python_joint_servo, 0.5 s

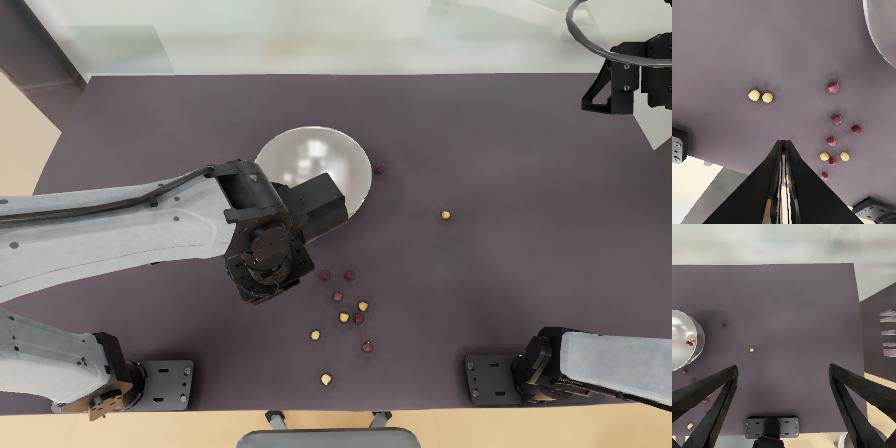R joints -14 78 99 -84 -6 -12, 279 -357 310, 47 0 -88, 0 -100 0, 98. L joints -60 93 63 -62 0 -87, 136 80 74, 0 3 -100, 46 -89 -3, 7. Camera -33 -2 617, 45 -2 -89, -2 -100 1
right.servo_j([-0.236, 1.360, 1.731, -1.466, -0.111, -0.203])
right.gripper.move(0.098)
left.servo_j([-1.040, 1.616, 1.095, -1.076, -0.007, -1.519])
left.gripper.move(0.007)

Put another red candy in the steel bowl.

left.servo_j([-0.962, 1.684, 1.354, -1.248, -0.059, -1.429])
